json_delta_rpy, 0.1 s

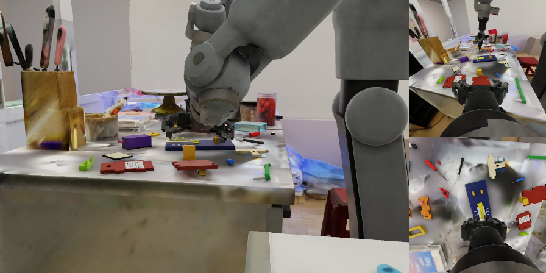R 497 -13 98, 20 7 -98, -1 100 7, 24. L 419 303 81, 30 -82 -49, -95 -27 -13, 101. Camera 256 1110 236, 17 -97 -18, -99 -17 0

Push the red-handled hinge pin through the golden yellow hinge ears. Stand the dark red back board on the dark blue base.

{"right": {"position": {"x": -5.9, "y": -4.7, "z": 3.2}, "rotation": {"roll": 1.5, "pitch": 0.1, "yaw": -3.9}}, "left": {"position": {"x": -1.2, "y": -0.7, "z": -8.5}, "rotation": {"roll": -2.3, "pitch": 2.7, "yaw": 1.5}, "grip": 1.00}}
